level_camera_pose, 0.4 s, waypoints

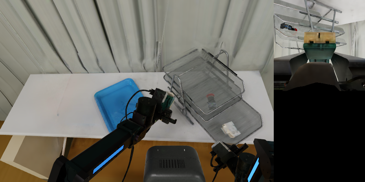R 257 893 320, -15 50 85, -75 50 -43, 32. L 14 704 433, 45 56 69, -84 1 54, 43. Camera 956, -11 80 60, 99 14 0
R564723330485550585425550457032 L503676358545556569416501554043

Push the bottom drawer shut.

R565724330485550585425550457017 L518675360561557556431502573036
